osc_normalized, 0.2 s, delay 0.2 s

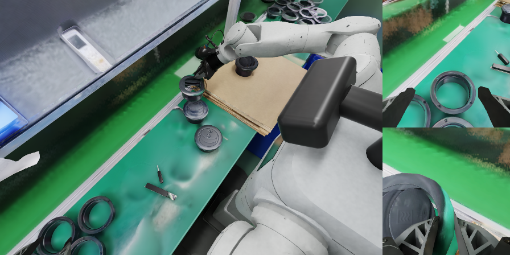R 467 -282 160, 55 32 -77, 50 -87 0, 19. L 368 449 203, 47 -61 -64, -79 -61 0, 82. Camera 109 197 755, 30 -38 -87, -78 -62 0

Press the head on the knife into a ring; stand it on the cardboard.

[-0.115, -0.289, -0.054, -0.009, -0.006, 0.103, 1.00, 0.000, 0.001, -0.005, 0.002, 0.003, -0.001, -1.00]
